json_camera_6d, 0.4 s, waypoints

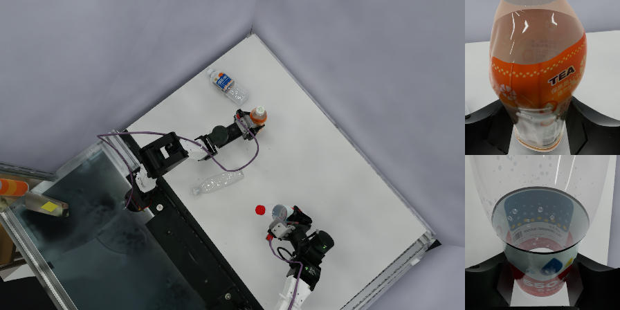R 204 209 1065, -34 -66 67, 57 -71 -41, 52. L 101 -138 1180, 86 -50 10, 52 84 -15, 53. Camera 1247, 0 -18 -98
{"right": {"position": [0.204, 0.209, 1.065], "rotation": [-0.748, -0.244, -0.617, 0.571, -0.711, -0.410], "gripper": 0.052}, "left": {"position": [0.101, -0.138, 1.180], "rotation": [0.012, -0.183, -0.983, 0.515, 0.844, -0.150], "gripper": 0.053}}

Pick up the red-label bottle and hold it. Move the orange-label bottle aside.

{"right": {"position": [0.205, 0.209, 1.068], "rotation": [-0.744, -0.260, -0.616, 0.578, -0.714, -0.396], "gripper": 0.011}, "left": {"position": [0.100, -0.137, 1.179], "rotation": [0.014, -0.179, -0.984, 0.515, 0.845, -0.146], "gripper": 0.012}}
